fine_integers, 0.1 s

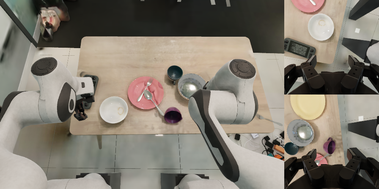R 350 -250 333, 3 0 -100, -99 13 -3, 74. L 330 259 328, -3 -6 -100, -97 -23 4, 74. Camera 80 24 1094, 38 -1 -92, 1 -100 2
34966,-24982,33290,-20488,23461,-338,7359,32980,25930,32766,24176,-19053,229,7439

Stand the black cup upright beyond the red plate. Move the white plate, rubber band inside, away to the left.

42702,-21908,26793,-18158,25589,-356,6385,34676,26393,25755,26437,-13023,241,6564
